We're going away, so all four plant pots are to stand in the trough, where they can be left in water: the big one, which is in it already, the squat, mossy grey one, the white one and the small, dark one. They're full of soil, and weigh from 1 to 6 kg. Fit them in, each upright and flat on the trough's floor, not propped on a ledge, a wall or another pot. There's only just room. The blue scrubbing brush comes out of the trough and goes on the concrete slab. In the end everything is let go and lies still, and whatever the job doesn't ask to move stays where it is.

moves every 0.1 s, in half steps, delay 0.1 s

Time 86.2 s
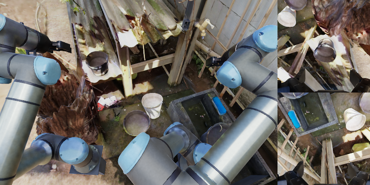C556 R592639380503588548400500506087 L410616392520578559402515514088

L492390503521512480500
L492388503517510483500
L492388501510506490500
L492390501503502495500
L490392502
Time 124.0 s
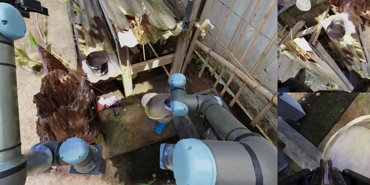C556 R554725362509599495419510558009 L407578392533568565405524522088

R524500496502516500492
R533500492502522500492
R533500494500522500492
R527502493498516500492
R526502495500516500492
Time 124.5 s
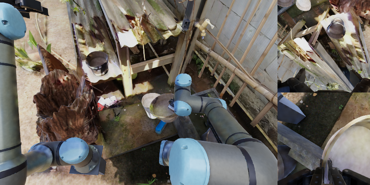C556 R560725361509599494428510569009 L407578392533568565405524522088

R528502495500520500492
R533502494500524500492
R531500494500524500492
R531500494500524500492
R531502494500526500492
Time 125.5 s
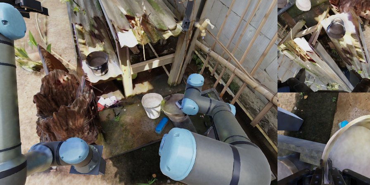C556 R573726359506599492456510589009 L407578392533568565405524522088

R528502497500522500492
R526502499500522500492
R529502501500522500492
R533502500500526500492
R529500503502522500492
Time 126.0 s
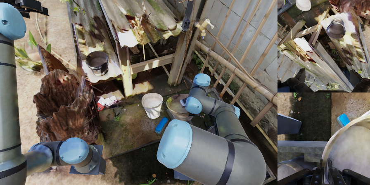C556 R580726358505599491473510596009 L407578392533568565405524522088

R529502503500522500492
R529502505500522500492
R533502504500524500492
R531500504500522500492
R532502506500522500492
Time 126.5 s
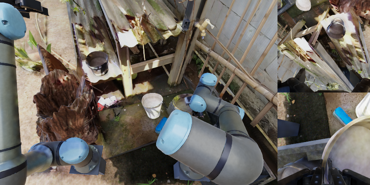C556 R587727359503599490490510599009 L407578392533568565405524522088

R532504508500522500492
R534506508500520500492
R534504510502520500492
R528502507502516500492
R528506507502516500492
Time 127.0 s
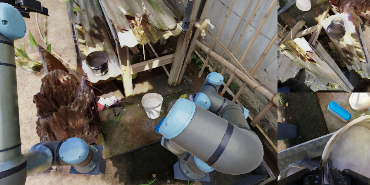C556 R593728360501599490506510599009 L407578392533568565405524522088

R528510509500514500492
R532514510500516500492
R530512509500514500492
R530512509500514500492
R530512509500514500492
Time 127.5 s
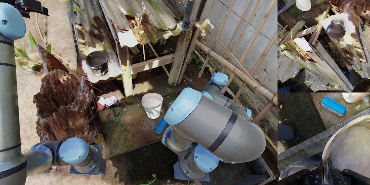C556 R600730362500599490516510598009 L407578392533568565405524522088

R524510508500512500492
R521514506500510500492
R519518507500508500492
R524524508500508498492
R524524508502508498492
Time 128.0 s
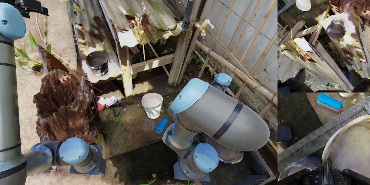C556 R604734363499599490524510597009 L407578392533568565405524522088

R524526508500508500492
R523526506500508500492
R521526506500508500492
R523522506502508498492
R517526503500506500492
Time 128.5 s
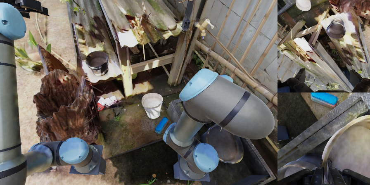C556 R610739365499600490530510595009 L407578392533568565405524522088

R513530504
R509534504500502500492
R511534504500504500492
R509534503
R511532502
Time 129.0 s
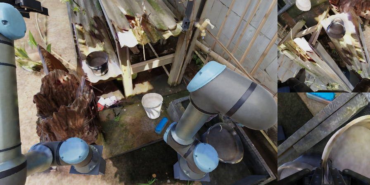C556 R612747366499599490532510594009 L407578392533568565405524522088

R509532504500502500492
R509532503
R506522501
R504520499
R500520500
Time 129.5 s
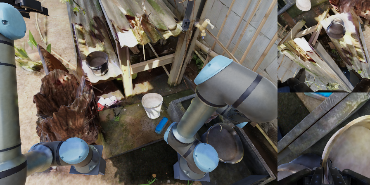C556 R614752366499599490533510594009 L407578392533568565405524522088

R500524500
R500522500
R500520500
R498520500
R500516502
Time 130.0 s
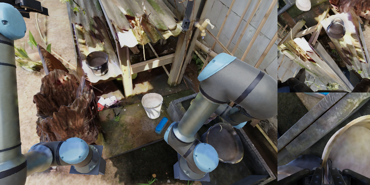C556 R614757366499599490533510594009 L407578392533568565405524522088

R498516500500502500492
R500514500
R500512500
R500510500
R500510500
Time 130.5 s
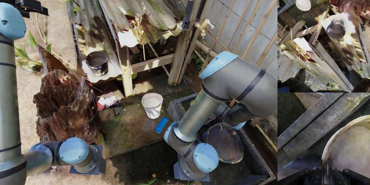C556 R614760367498599490534510594009 L407578392533568565405524522088

R498510500
R498510500
R498508500
R500508500
R500506500
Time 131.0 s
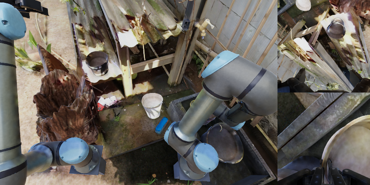C556 R614761367498599490534510594009 L407578392533568565405524522088

R500506500
R500506500
R500506500
R500506500
R498506500
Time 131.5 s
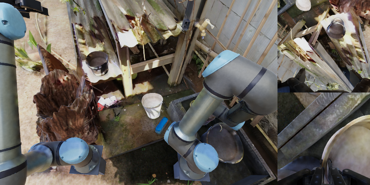C556 R614763367498599490534510594009 L407578392533568565405524522088

R498508500
R498508500
R500508498
R500504498
hold
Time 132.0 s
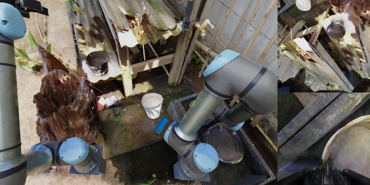C556 R614764367498599490534510594009 L407578392533568565405524522088

hold
hold
R498512500
R496524501
R496534501
R494534501
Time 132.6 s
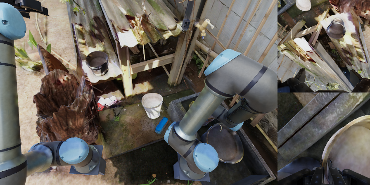C556 R613767367499599490534510594009 L407578392533568565405524522088

R494534501
R494534501
R496534501506500499492
R498532502512500498492
R498522502510500498492
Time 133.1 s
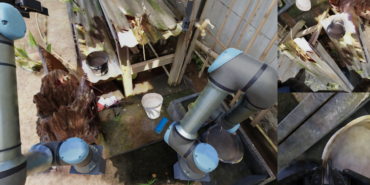C556 R613775367499600493534507594009 L407578392533568565405524522088

R500520502510500500492
R500520502512500500492
R500522502516500499492
R498520502514500497492
R498518502512500498492
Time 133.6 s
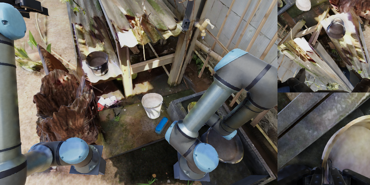C556 R613779368500600503534497594009 L407578392533568565405524522088

R498518502512500500492
R500516502510500500492
R500514502510500500492
R500512502508500499492
R498512500508500499492
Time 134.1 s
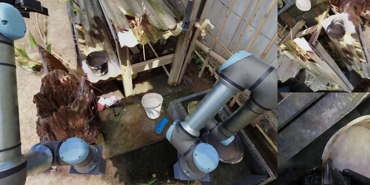C556 R613782368501599511534489593009 L407578392533568565405524522088

R498512500508500499492
R498512500506500501492
R498510500506500501492
R498508500
R498506500504500499492
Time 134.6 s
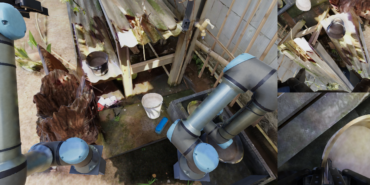C556 R613785368502599516534484593008 L407578392533568565405524522088

R498506500504500499492
R498506500
R498506500504500501492
R498506500504500501492
R498506500
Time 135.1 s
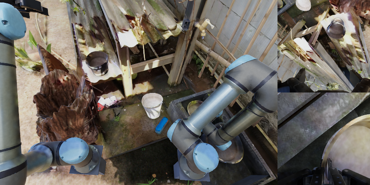C556 R613786369502598519534481592008 L407578392533568565405524522088

R498506500504500499492
R498506500
R498508500504500499492
R498506500504500499492
R498506500506500501492
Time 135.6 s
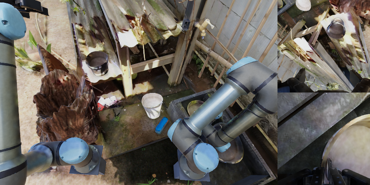C556 R613787369503598522534479592008 L407578392533568565405524522088

R498506500
R498504500
hold
hold
hold
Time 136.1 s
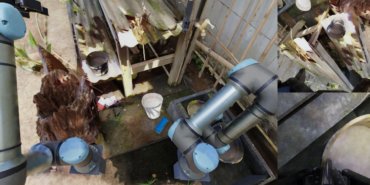C556 R613788369502597523534477591008 L407578392533568565405524522088

R498500500500498500523
R498500500500498500523
R498500500500500500523
R500502498500500500511
R500502498
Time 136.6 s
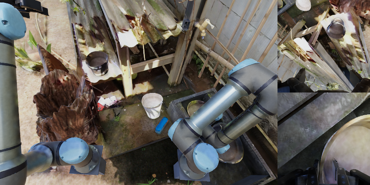C556 R613787369503597524533477591030 L407578392533568565405524522088

hold
hold
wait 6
R499484496
R499466492
R500440488
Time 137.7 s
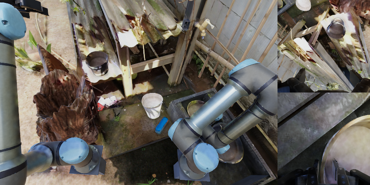C556 R613785368502597523533477592030 L407578392533568565405524522088

R501428486
R517412481498490500500
R532404476496478501500
R541410478494466499500
R537424481492460499500
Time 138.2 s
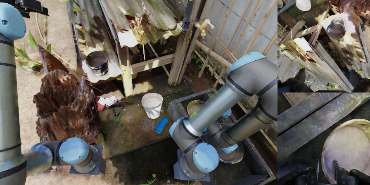C556 R616767363499598521523480595030 L407578392533568565405524522088

R536440485490458500500
R536442485490456500500
R532448486491458497500
R532448486491458497500
R532452486491458496500
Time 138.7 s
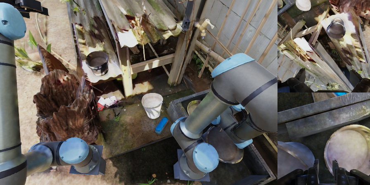C556 R623755359493599512490488599030 L407578392533568565405524522088

R534452486491456496500
R538458483491456496500
R540462483491458496500
R530484486495472497500
R515502495497486496500
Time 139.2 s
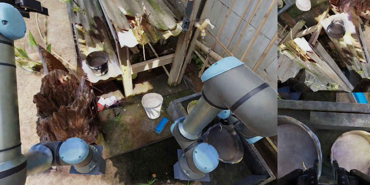C556 R630747356494600503461494592030 L407578392533568565405524522088

R508516499
R504514499
R504512499500498500500
R504512499
R506512499
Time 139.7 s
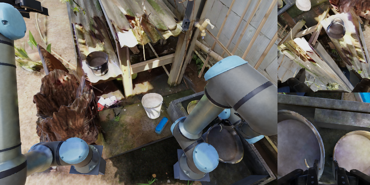C556 R632750355494600502457496590030 L407578392533568565405524522088

R506510499500498500500
R504508499
R504506499
R504506499500498498500
R504506499
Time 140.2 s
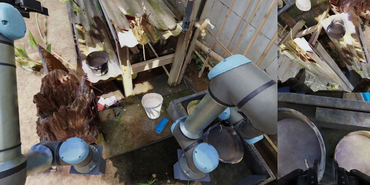C556 R633751355494600502456496590030 L407578392533568565405524522088

R502506500
R502504502
R502504502
R502504502
R504504501500498500500
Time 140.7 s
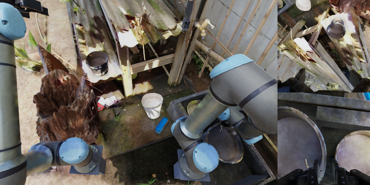C556 R633753354494600502456496590030 L407578392533568565405524522088

R504504499
R504504499
R502504500
R502504500500498498500
R502506500
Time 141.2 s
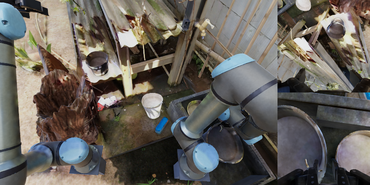C556 R633754354494600501455496589030 L407578392533568565405524522088

R502504502
hold
hold
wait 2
R493506495502494500500
R484514491502488498500
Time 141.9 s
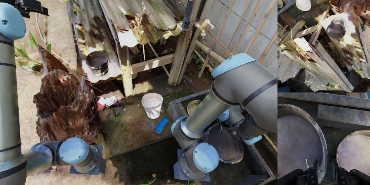C556 R633755354495600501454497589030 L407578392533568565405524522088

R477520486504484497500
R477520488502484498500
R479522487504484497500
R482524489502484498500
R482526489504484497500
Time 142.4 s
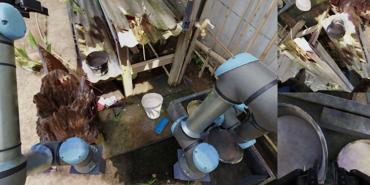C556 R629759351497600503443496582030 L407578392533568565405524522088

R484524491502484498500
R489528494502490498500
R496530499
R498534500
R498532500
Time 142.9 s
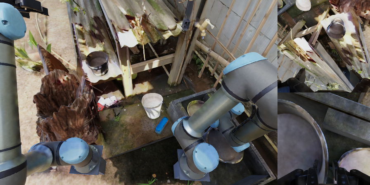C556 R627766350498600504437496578030 L407578392533568565405524522088

R498530500
R498526500500498500500
R496514503
R495504505
R494498509
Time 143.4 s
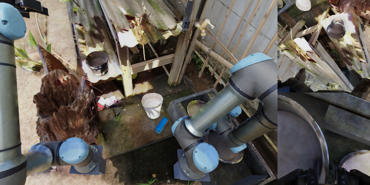C556 R626771351498600503437496577030 L407578392533568565405524522088

R494496509
R494496509
R492496512
R492496512
R492496512
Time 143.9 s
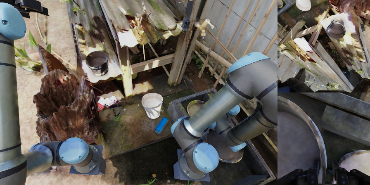C556 R625770352498600503437497578031 L407578392533568565405524522088

R492496512
R492496514
R490496514
R490496512
R494496509
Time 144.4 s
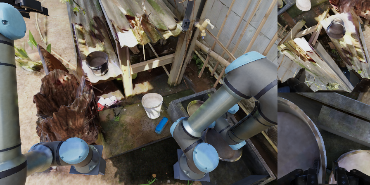C556 R623769354498600503437497577031 L407578392533568565405524522088

R496496509
R496496509
R494498509
R494498509
R494498509
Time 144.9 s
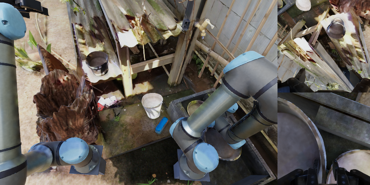C556 R623769355498600503437497578031 L407578392533568565405524522088

R494498509
R495498507
R495498507
R493498507
R494496509
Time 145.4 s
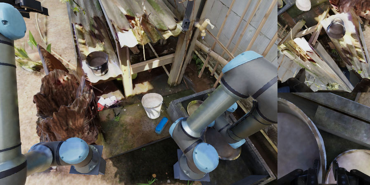C556 R622769356498600503437497578031 L407578392533568565405524522088

R493496507
R493498507
R495498507
R494498509
R494498509
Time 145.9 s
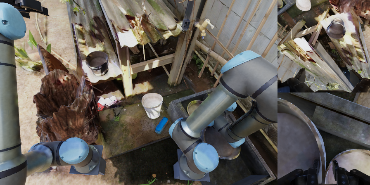C556 R621768357498600503437497578031 L407578392533568565405524522088

R495498507
R497498505
R496498503
R496498503
R496498503
R498500502
R498500502
R498500502
R500484500
R502470498
R505448493
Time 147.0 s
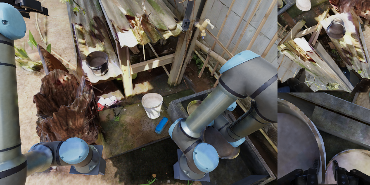C556 R621766357498600503437496577030 L407578392533568565405524522088

R508440488
R506414491
R503398493
R490386512
R476390527
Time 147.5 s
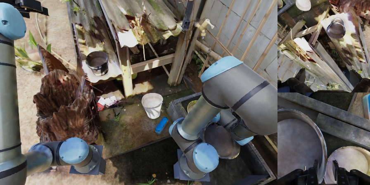C556 R621750356498600503437496577030 L407578392533568565405524522088

R459394544
R454398551
R468436534
R487472517
hold
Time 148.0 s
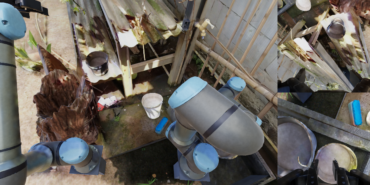C556 R614729364498600503437496577030 L407578392533568565405524522088

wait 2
R500500502
R493498507
R484494513500504498500
R473488521498506498500
R464484527497508496500
R453480535497508496500
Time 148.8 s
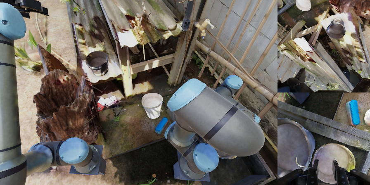C556 R610728367499600503439497579030 L407578392533568565405524522088

R442478539497508494500
R435472542499510494500
R424470542499512492500
R414468542501514492500
R404464542500514490500
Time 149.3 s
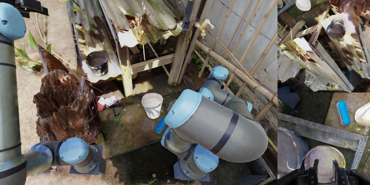C556 R595722377505600501446501584030 L407578392533568565405524522088

R397462539503514491500
R389460536504514491500
R381458530506514491500
R376456523508516490500
R373454515508516490500
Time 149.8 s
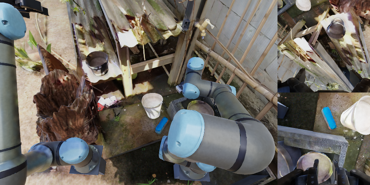C556 R569713385512599504456502590030 L407578392533568565405524522088

R369454507511516492500
R368452500513514494500
R368454489513514496500
R370454481514514497500
R375454474514514497500
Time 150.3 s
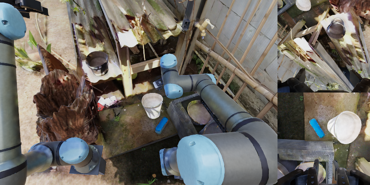C556 R540702384518598512467495594030 L407578392533568565405524522088

R382458468516514499500
R390458465516512499500
R399462461514510501500
R411464459513510502500
R424470461511508504500
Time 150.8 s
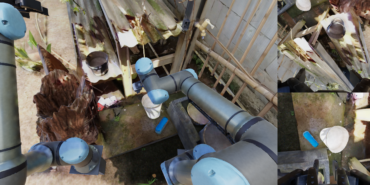C556 R515693376519596521476484596030 L407578392533568565405524522088

R436472463509508504500
R450476469507506503500
R463482476506504501500
R477490486
R491498494
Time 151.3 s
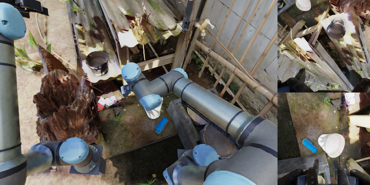C556 R505689370518595525481478596030 L407578392533568565405524522088

hold
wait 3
R497498505
R485490517
R466476537
R447466554
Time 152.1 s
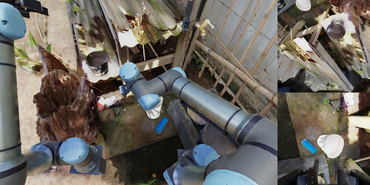C556 R501687373518595526481478596030 L407578392533568565405524522088

R432458571500498502500
R416456584
R403456595500496500500
R390460601
R383466605500496500500
